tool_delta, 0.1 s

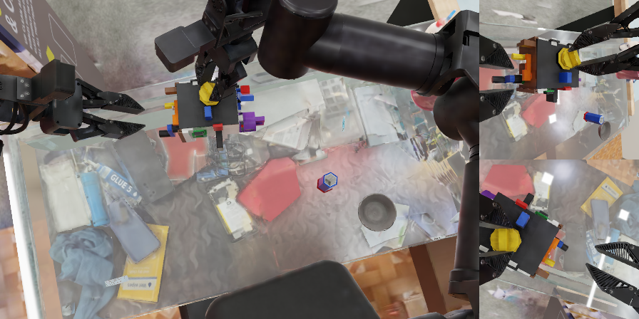R -52 814 300, -24 95 -18, -57 1 82, 29. L -188 825 245, 73 68 6, 8 0 -100, 26. Camera 961, 0 98 20, 100 0 0

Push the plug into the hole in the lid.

R499500502500500500471 L500500500500500500499
